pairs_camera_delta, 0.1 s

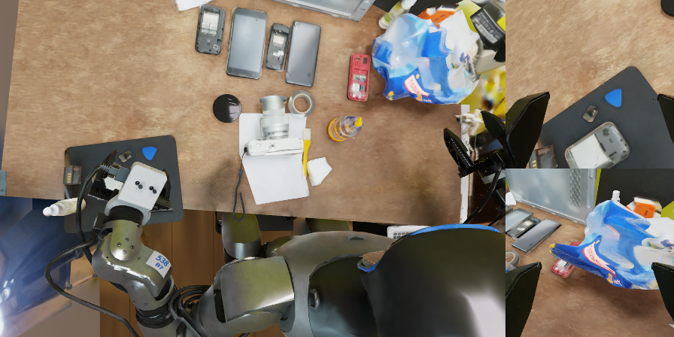R 386 -78 576, -43 -87 26, 90 -39 19, 82. L -193 -5 548, -5 -72 69, 81 38 45, 82. Camera 704, 13 -1 -99

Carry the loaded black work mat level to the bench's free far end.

L: position x=-32 y=+35 z=+14 rotation rx=-6.9 ry=-14.4 rz=+1.8
